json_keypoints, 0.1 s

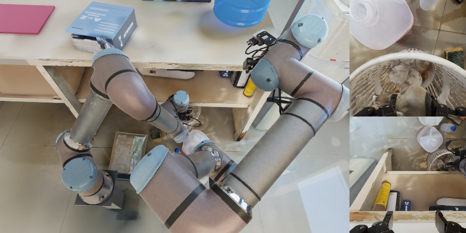R 374 -359 813, 48 0 -88, 0 100 0, 67. L 483 -81 304, 31 -2 -95, -15 99 -7, 50. Camera -198 -49 1362, 53 0 -85, 3 -100 2
{"right": {"points": [316.5, -359.1, 918.6, 374.0, -402.2, 813.2, 373.7, -315.6, 813.1]}, "left": {"points": [446.0, -79.5, 418.2, 477.4, -46.8, 301.7, 488.2, -116.1, 306.3]}}

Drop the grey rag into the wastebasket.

{"right": {"points": [316.5, -359.1, 918.6, 374.0, -402.0, 813.2, 373.7, -315.8, 813.1]}, "left": {"points": [447.6, -79.1, 416.4, 481.8, -65.2, 301.1, 486.6, -96.5, 303.1]}}
